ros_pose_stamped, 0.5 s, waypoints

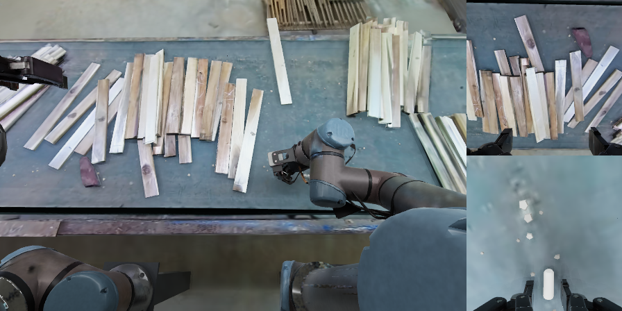R 373 -159 20, 10 24 -97, -92 38 0, 34. L 382 370 431, 48 1 -87, -2 100 1, 88. Camera 71 -3 767, 43 1 -90, 1 -100 -1
right_pose: {position: {x: 0.3734, y: -0.1593, z: 0.0198}, orientation: {x: -0.550, y: 0.825, z: 0.072, w: 0.108}}
right_gripper: {position: 0.0340}
left_pose: {position: {x: 0.3822, y: 0.3696, z: 0.4306}, orientation: {x: -0.009, y: 0.968, z: 0.005, w: 0.250}}
left_gripper: {position: 0.0876}

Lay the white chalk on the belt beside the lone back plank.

right_pose: {position: {x: 0.3733, y: -0.1593, z: 0.0176}, orientation: {x: -0.551, y: 0.824, z: 0.072, w: 0.108}}
right_gripper: {position: 0.0000}
